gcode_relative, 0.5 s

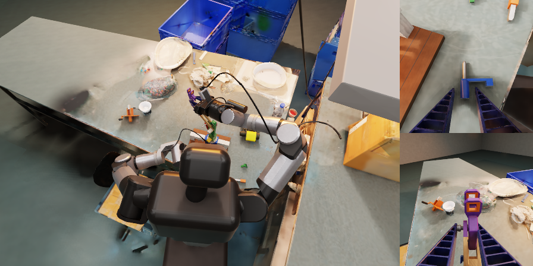R 525 61 328, 60 75 -28, 78 -62 1, 33. L 284 -53 14, 11 -62 -78, -98 -17 0, 35. Camera -172 -22 1221, 49 3 -87, 8 -100 1

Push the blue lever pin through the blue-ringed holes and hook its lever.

T1 G91 G1 X0.0 Y0.0 Z0.0 A0.0 B0.0 C0.0 S0.0
T2 G91 G1 X0.4 Y-0.2 Z-0.3 A0.0 B0.0 C0.0 S0.0
